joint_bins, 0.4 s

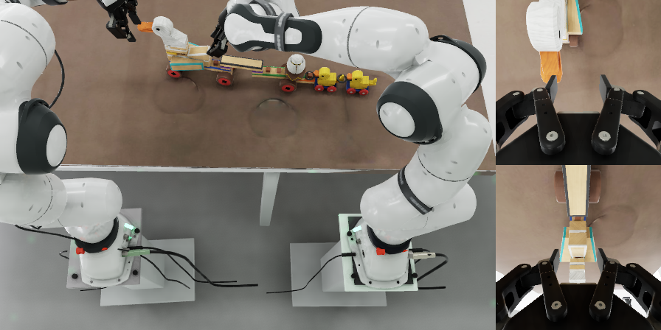R joints 5 12 37 -114 22 146 125, 483 86 152, 9 49 -87, -98 17 0, 57. L joints 1 -13 -11 -120 -15 107 96, 480 293 215, -4 -20 -98, -99 15 1, 56. Camera -275 -21 1153, 36 0 -93, 1 -100 0

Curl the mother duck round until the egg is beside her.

128 128 128 128 128 128 128 168 128 128 128 128 128 128 128 163
